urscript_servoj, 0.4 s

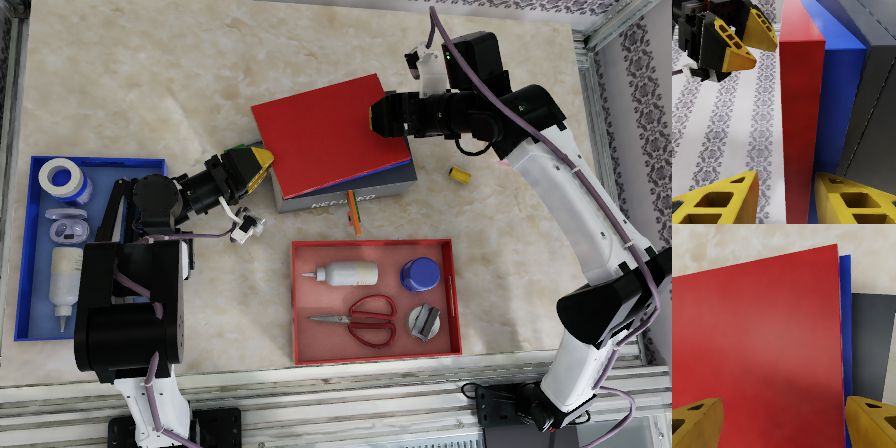R joints 24 127 120 -53 -16 17, 480 -40 158, 33 44 -84, 27 -89 -36, 61. L joints 4 121 42 81 63 89, 415 162 122, 47 -88 1, 2 0 -100, 26. Camera 153 202 860, 20 -19 -96, -5 -98 19
servoj([0.4144, 2.2114, 2.0945, -0.9275, -0.2777, 0.2901]) # right
rq_move(89) # right
servoj([0.0625, 2.1080, 0.7373, 1.4127, 1.0995, 1.5531]) # left
rq_move(184) # left

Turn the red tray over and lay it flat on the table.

servoj([0.4081, 2.2161, 2.0980, -0.9363, -0.2482, 0.2914]) # right
servoj([0.0680, 2.1185, 0.7411, 1.4012, 1.1042, 1.5516]) # left
rq_move(186) # left
